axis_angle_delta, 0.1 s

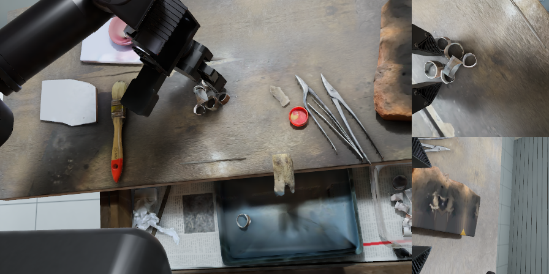R 365 -339 145, 76 22 -61, 25 -97 -3, 103. L 441 84 17, -1 -1 -100, 49 87 -1, 39. Camera 142 -202 869, 20 31 -93, 6 -95 -30

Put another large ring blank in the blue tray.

left position: 0.2 0.1 -0.2; rotation: 0.56 -0.81 -0.14 0.5; gripper: 4.0
